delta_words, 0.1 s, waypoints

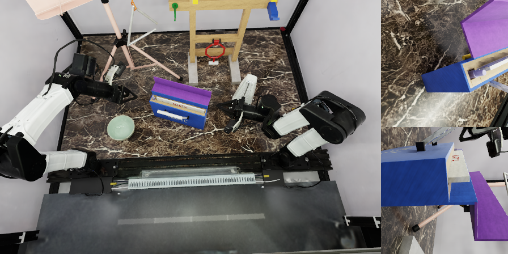R 111 746 401, -96 8 29, -4 -99 12, 0. L -241 701 427, 70 68 21, 67 -52 -53, 54. Camera 878, -1 92 38, 100 1 0

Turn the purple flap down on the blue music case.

R left 5 up 6 away 1 tipaway 6 cw 1 tipleft 2 L down 3 away 4 tipnear 6 ccw 4 tipright 1 open 6
